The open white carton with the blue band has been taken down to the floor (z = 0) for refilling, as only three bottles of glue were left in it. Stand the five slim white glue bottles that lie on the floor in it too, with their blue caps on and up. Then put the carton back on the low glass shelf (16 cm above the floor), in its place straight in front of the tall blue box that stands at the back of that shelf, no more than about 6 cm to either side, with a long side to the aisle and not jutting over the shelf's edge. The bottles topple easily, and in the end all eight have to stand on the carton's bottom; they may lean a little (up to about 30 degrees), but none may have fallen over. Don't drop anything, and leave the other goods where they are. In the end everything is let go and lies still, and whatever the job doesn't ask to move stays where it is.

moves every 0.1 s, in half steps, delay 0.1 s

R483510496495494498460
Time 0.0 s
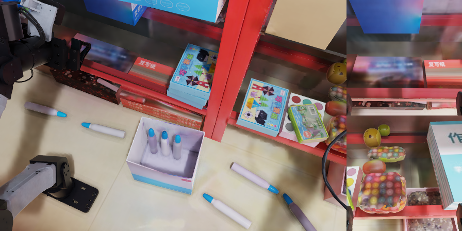C561 R609631302536551578591498459098 L440634373532553579593499463098

R465520493488486496460
R438538487478474494471
R420542484474464489489
R404548477470456486494
R401554476468452485500
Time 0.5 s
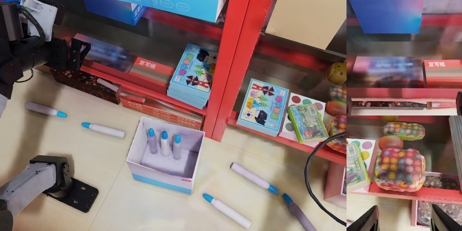C561 R595640299521564574597494477049 L440634373532553579593499463098

R402558472465448484500
R403560471465448484500
R405562470465448484500
R409562468465448484500
R413566467465450484500
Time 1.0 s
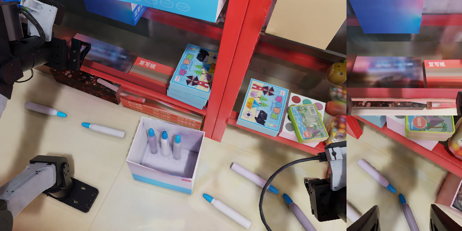C561 R574652293499579561598488517048 L440634373532553579593499463098

R413570469463450485500
R416578470462452486500
R419582471462454486500
R427588474462456486500
R434590476462456486500
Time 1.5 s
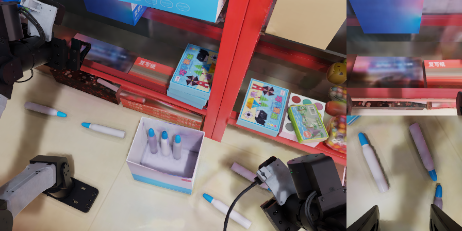C561 R552669284487594531578491562048 L440634373532553579593499463098

R449588487469460487500
R460584493474460489500
R472572496480466493500
R480560498483470496500
R484544498491480499500
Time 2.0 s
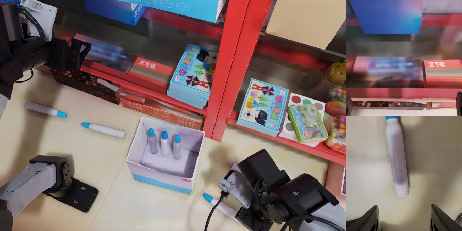C561 R546687283492599509563498578048 L440634373532553579593499463098

R487534499494486502500
R488518498497490503500
R488508498499492503500
R489504500499494503500
R491502499499496503500
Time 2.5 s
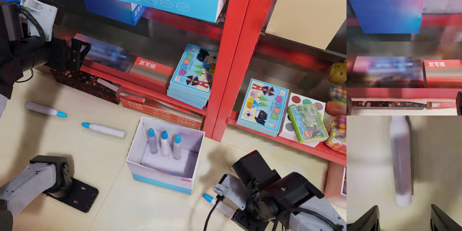C561 R546691283493600506559499580048 L440634373532553579593499463098

R491502499
R491502499
R492502501
R496502500
hold
hold
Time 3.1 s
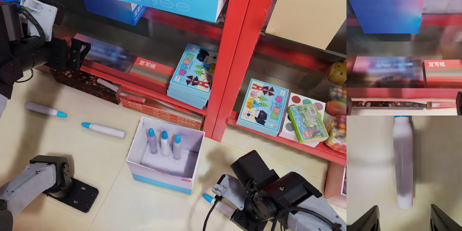C561 R545691283492599506558500581048 L440634373532553579593499463098

hold
hold
R495520504500498500500
R489538509500496500500
R491556504
R494562500
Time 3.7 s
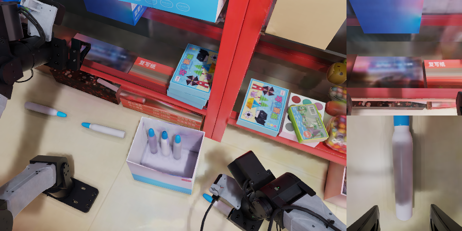C561 R543697285490599507557500582048 L440634373532553579593499463098

R498556496
R500548496
R499534498
R499526498
R502514499 L515504485500508500460
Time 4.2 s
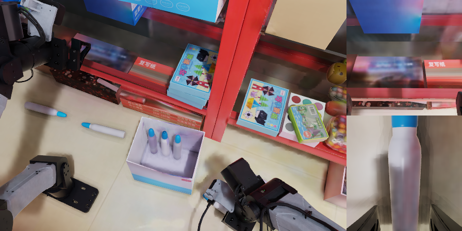C561 R542706285491599506556500583048 L440634373532553579593499463098

R502508499 L529510471499518498460
R504506498 L553516445497532499481
R504506498 L578512422498548496500
R501506497500502500494 L596502408500560496500
R504506498500502500494 L603496403500566496500
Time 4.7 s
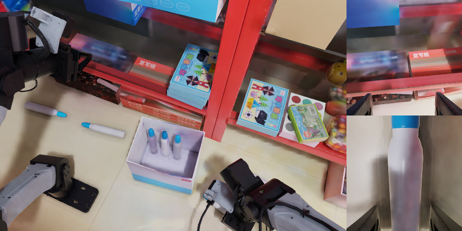C561 R542707285491599506556500583047 L447637364543555572586498450059

R502506495497502499460 L606486400500570496500
R503504492496502500460 L603480399500570496500
R503504492496502500478 L601468398501570493500
R503504492496502500478 L598454397503570492500
R505484491496502500478 L597448399502570490500
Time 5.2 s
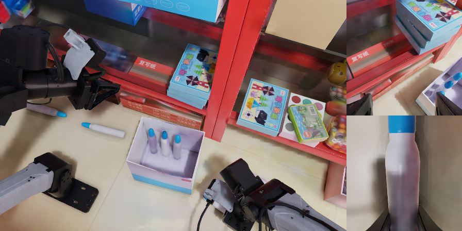C561 R542707286491599508556499583022 L470636342574555539550495413059

R505464491 L598452401501570493500
R506434498506504510490 L598460403500570494500
R499408518523506525490 L600462402500570494500
R489382541541506541490 L602470406501570491500
R486374549549504549490 L601476409501568491500
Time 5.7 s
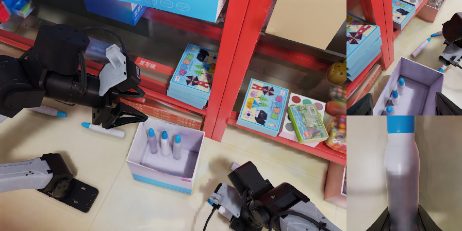C561 R544700281486599507558502582022 L488633325583556503509492401059

R477368555550500553490 L591488421501562491500
R469366556551494555490 L582494431502558490500
R457366559550490553490 L567500446502548488500
R448364563554486551490 L557494455503540486500
R448368556550486547490 L541490463502528488500
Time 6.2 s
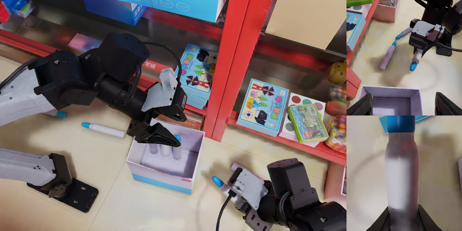C561 R539680291454581536559498581022 L507639313578556472473490404059

R453376550544488543490 L531490470501518491500
R461388542537490537490 L519484479501512491500
R468396537533492534490 L511482485501508491500
R477410529528494525490 L508484488500506494500
R485422521522498521490 L505486487500506494500
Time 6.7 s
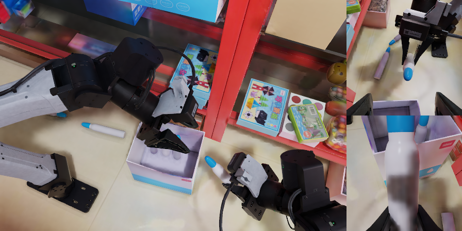C561 R531667299435561546554494584022 L510639311577555469468491406059

R492434516517500515490 L505486487498506496500
R497442514514502512490 L506486489498506496500
R501448513512504508490 L505488491498504496500
R504448514514504507490 L504486494
R504448516514504507490 L503486497
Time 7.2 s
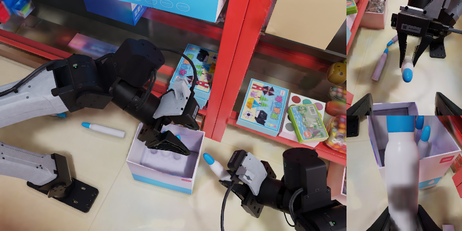C561 R530665299432558545552495585022 L510639310577554467466490406059

R504448516513504505490 L502488499
R501456513513504505490 L502492499
R500472506508502503490
R501490502
R501496502
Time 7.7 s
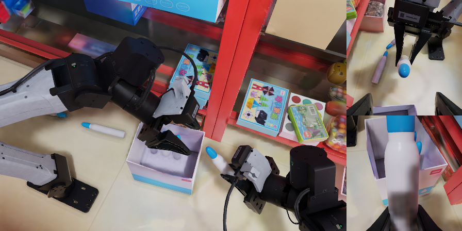C561 R530659301431553550554491584022 L510638309578553466466491407059

hold
hold
hold
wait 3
L520512490
L540522481
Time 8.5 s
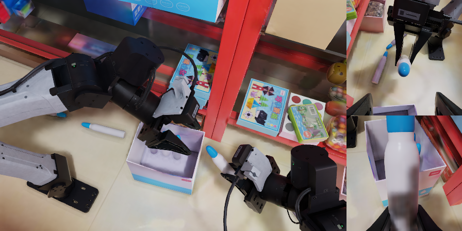C561 R530659301431552550554491584022 L512637309578552466465492407059

L550540479
L548558485499494509500
L536560492500492511500
L524562496499492513500
L512552504499492513500
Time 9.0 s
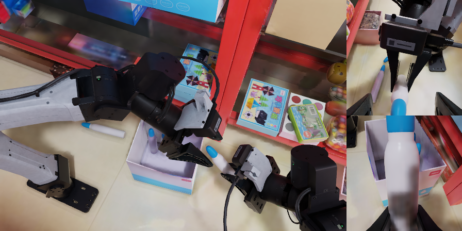C561 R530659301431552550554491584022 L522639303579549464462494408059

L502544506501492513500
L497538508500494511500
L495534509501494508500
L494534507501496508500
L494536507502496510500
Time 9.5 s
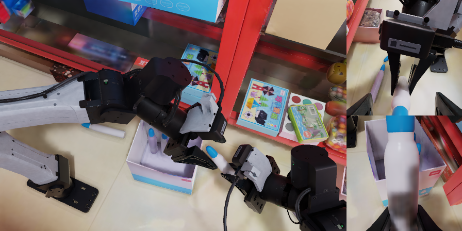C561 R530659301431552550554491584022 L523641303579550465464493407059

L494526507501496508491
L496516506500498504491
L497512503500498504460
L496508502499498503460
L498504501501500502469
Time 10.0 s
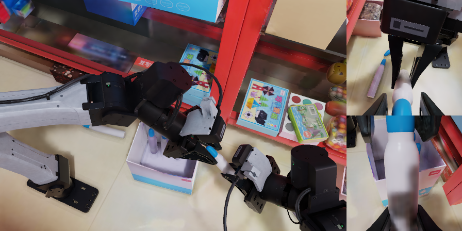C561 R530659301431553550554491584022 L523644304578553467465492407024

L498502501500500500484
L498502501500500500485
L498502501500500500485
R501500502500500500527
R501500502500500500527
R515488489500500500520
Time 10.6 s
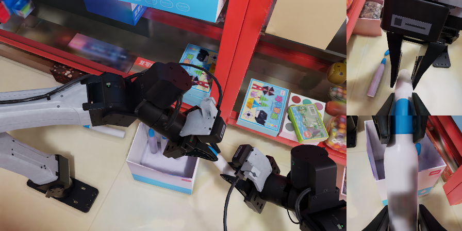C561 R530659301431552550554491584037 L522646304577554467466492406016

R529482477 L502490499
R537472469498502496500 L502488499
R534460467498500494500 L502488499
R542466465493504488500 L494484502503500503490
R553476465489506483500 L487480505508500508490
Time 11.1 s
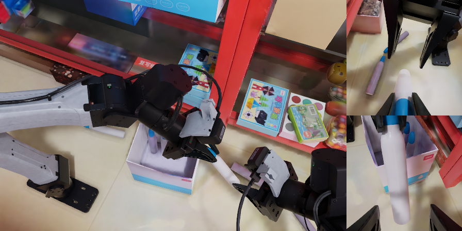C561 R539654295438560551561496579047 L521647304576556466466490406016

R570498465484512476500 L477460512514502512490
R583514466482514473500 L472444516521502513490
R597536468476516469500 L465440521528504516490
R606550469473514466500 L463444526533504521490
R611560469472512464500 L467450529533506523490
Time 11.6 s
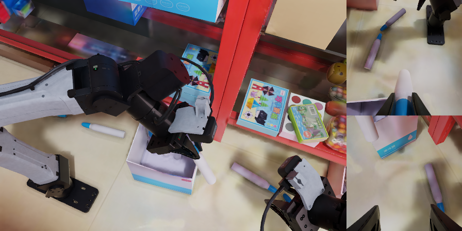C561 R558657286457578545575503566047 L510641305562573471467491406016

R612564467472508464500 L469458530533506523490
R608570464470506465500 L478474526533506521490
R606578458465506467500 L486486523530508520490
R594590455462506470500 L498504516524508516490
R581600451458508476500 L505516511521506513490
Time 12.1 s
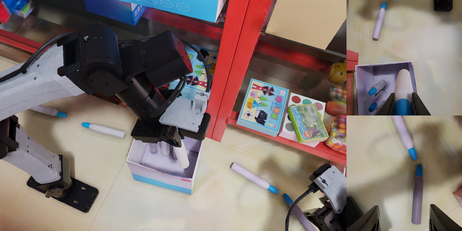C561 R579666281479591535583498555047 L503637309546587482466498406016

R562600461459508480500 L507520506514504507490
R543600467462508486500 L506518504510504502490
R519592473468508490500 L503512503506504500490
R503586477472508494500 L502510499
R492570482480506498500 L501504497
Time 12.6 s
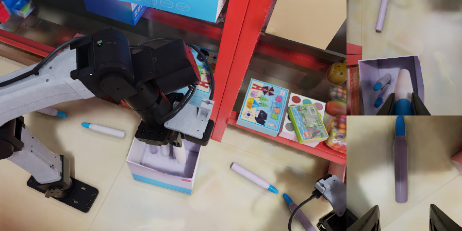C561 R591684277494599515587497550047 L503641310541590487465502406016

R489558485486504502500
R488540486488502503500
R486530486491500504500 L501498497
R486524486493500505500
R486524486493500505500
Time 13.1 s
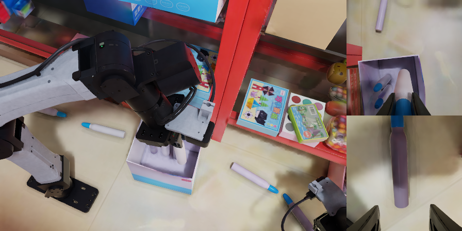C561 R591688277496599512588498548047 L504641310541590487464503407016

R486524488493498505500
R486522488493498505500
R490516491495498504500
R493510494
R497506497
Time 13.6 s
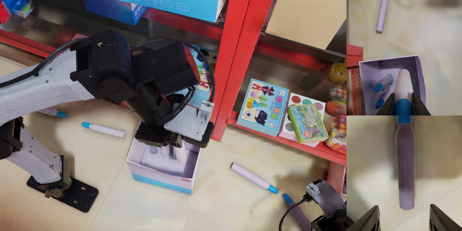C561 R590691275494599510588501548047 L503641310541590487463504407016

hold
hold
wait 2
R500520506 L504514498498498505490
R504538514500496500500 L510530498498498512490
R499554509 L517554499499498518490
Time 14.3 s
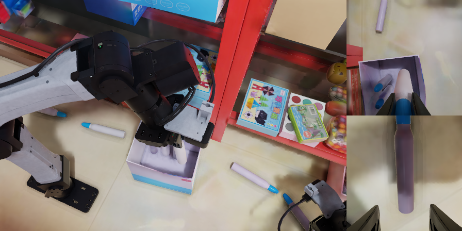C561 R591694277495599511587499549047 L503641310541590487463504407016

R495562504 L526578500498498522490
R494558500 L525600503498496522490
R494546500 L516608502499496518490
R496534500 L505604502499496513490
R497526497 L498596501498496510490
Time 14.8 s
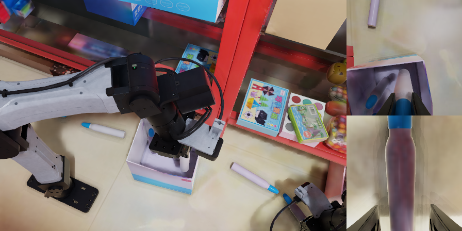C561 R590706278494599510586501550047 L508659310533594487462501408016

R497514499 L496582500499496507490
R497504499 L494568500498496505490
R499504498 L494554500
R499504498 L494546500
R499504498498500501494 L496538500
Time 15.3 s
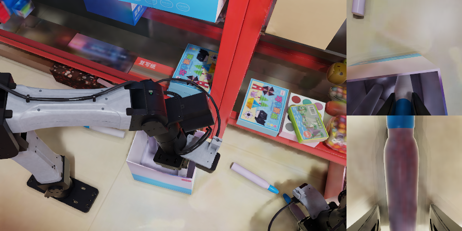C561 R590707278494599509587501550047 L507675310530594487462499408016

R499504498498500501494 L496532500
R497504497499500503460 L500522500
R494504496499500503460 L501518502
R493504494499500503478 L503510501
R494504496499500503478 L500508500
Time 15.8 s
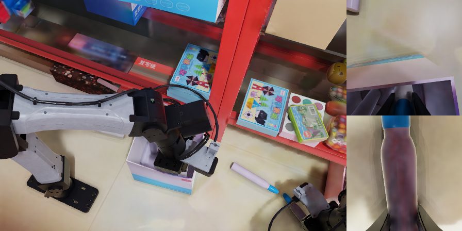C561 R590707278495599510587499550022 L508679310531594487462500408016

R493482494497500503478 L500506500
R494460492 L498508501
R495430498509498507490 L500506500
R508402520526494505490 L498506501
R499388539542490508490 L498506501499496503514
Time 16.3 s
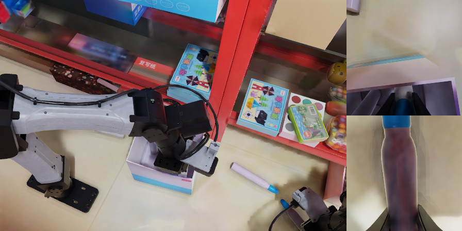C561 R587703274489599505587507549022 L508679310531594487462500407016

R480390545549484514490 L498506501499498503512
R448392552555480523490 L498506501499498503510
R428388560561476527490 L500504500
R408386566565476532490 L506496500
R395386570567474535490 L513488501
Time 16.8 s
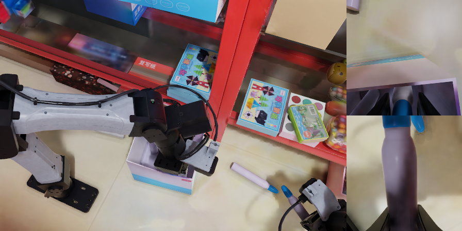C561 R579686280476593528582504557022 L507679310531594487464499407027

R386386565562474539490 L516472502
R386384558560476545490 L520452502
R396386552555480544490 L518430501501500493500
R403390542548482543490 L513420501501500493500
R415406529537484541490 L513414501494490492531
